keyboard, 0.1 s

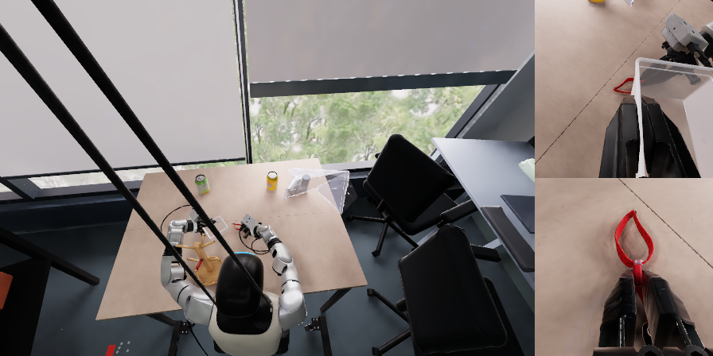R -109 1000 521, -69 60 40, 51 1 86, 7. L -234 871 492, 74 48 47, 61 -17 -78, 3. Camera 1010, 1 76 65, 100 -1 0

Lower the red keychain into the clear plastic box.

R> r4 x7 L> x3
